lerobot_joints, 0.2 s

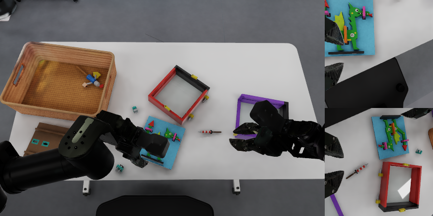R joints -84 -89 96 -134 -63 46 16, 355 -243 157, 27 42 -87, 85 -53 1, 25. L joints -41 38 -69 -129 -25 56 -81, 300 28 92, -11 -31 -94, -93 37 -2, 35. Camera 146 -6 872, 39 -1 -92, 2 -100 2
{"right_j1.pos": -84.2, "right_j2.pos": -88.7, "right_j3.pos": 96.0, "right_j4.pos": -134.3, "right_j5.pos": -63.1, "right_j6.pos": 45.9, "right_j7.pos": 15.8, "right_grip.pos": 27, "left_j1.pos": -41.1, "left_j2.pos": 38.2, "left_j3.pos": -68.7, "left_j4.pos": -129.0, "left_j5.pos": -24.5, "left_j6.pos": 55.6, "left_j7.pos": -80.7, "left_grip.pos": 37}

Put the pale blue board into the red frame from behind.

{"right_j1.pos": -84.2, "right_j2.pos": -88.7, "right_j3.pos": 96.0, "right_j4.pos": -134.3, "right_j5.pos": -63.1, "right_j6.pos": 45.9, "right_j7.pos": 15.8, "right_grip.pos": 27, "left_j1.pos": -40.4, "left_j2.pos": 37.2, "left_j3.pos": -68.1, "left_j4.pos": -128.5, "left_j5.pos": -24.2, "left_j6.pos": 57.4, "left_j7.pos": -80.2, "left_grip.pos": 38}
